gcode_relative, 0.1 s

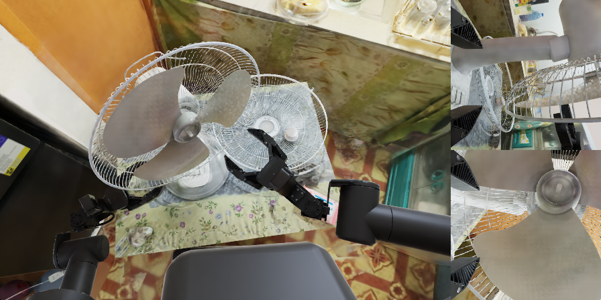R 397 -8 289, 70 69 -20, 71 -64 28, 87. L 341 234 152, 57 -82 3, -81 -57 -12, 77. Camera 143 21 898, 35 1 -94, 2 -100 0

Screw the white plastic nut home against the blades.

T1 G91 G1 X2.3 Y-4.4 Z-3.5 A-1.1 B0.6 C0.1 S86.2
T2 G91 G1 X-6.8 Y-0.8 Z-0.3 A-0.5 B0.1 C0.6 S37.6
